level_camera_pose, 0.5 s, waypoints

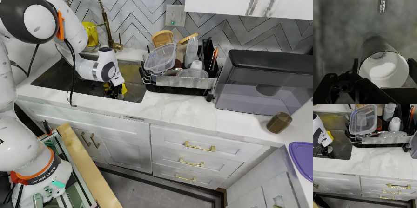R -248 701 696, 0 100 -2, 15 2 99, 75. Camera 782, 0 73 68, 100 0 0
R438675424500600498515502599075

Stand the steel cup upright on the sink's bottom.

R439676427500600500516500599087
